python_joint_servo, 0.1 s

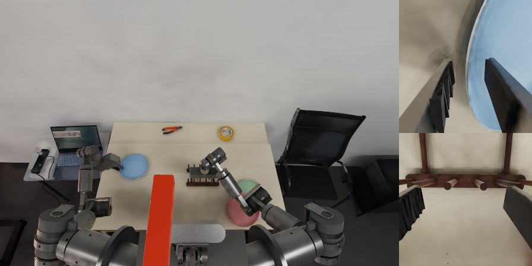R joints 139 -99 -112 -68 -1 113 38, 437 -67 132, 17 0 -99, 0 -100 0, 66. L joints 53 72 -104 -66 -29 101 -12, 552 487 26, 9 -49 -87, 15 -85 50, 25. Camera -131 -3 1478, 56 -3 -83, -1 -100 2
right.servo_j([2.420, -1.735, -1.956, -1.182, -0.025, 1.973, 0.662])
right.gripper.move(0.066)
left.servo_j([0.925, 1.254, -1.809, -1.155, -0.505, 1.766, -0.217])
left.gripper.move(0.025)

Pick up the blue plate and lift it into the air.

left.servo_j([0.922, 1.254, -1.806, -1.151, -0.506, 1.767, -0.212])
left.gripper.move(0.000)
